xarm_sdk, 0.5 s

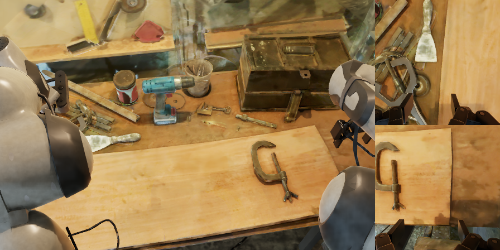R 545 -383 237, 0 1 -100, 33 -94 -1, 81. L 482 476 196, 11 -6 -99, -92 -38 -8, 59. Camera -77 -32 1058, 59 10 -80, 18 -98 0
right.set_servo_cartesian([545.4, -382.7, 237.1, -179.4, -0.1, 19.3])
right.set_gripper_position(784)
left.set_servo_cartesian([482.0, 475.9, 195.6, -175.6, -5.7, -68.2])
left.set_gripper_position(572)

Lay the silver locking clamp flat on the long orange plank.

right.set_servo_cartesian([543.4, -397.7, 244.9, -179.9, 0.1, 19.2])
right.set_gripper_position(850)
left.set_servo_cartesian([552.7, 549.6, 128.7, -179.8, 0.0, -89.6])
left.set_gripper_position(502)
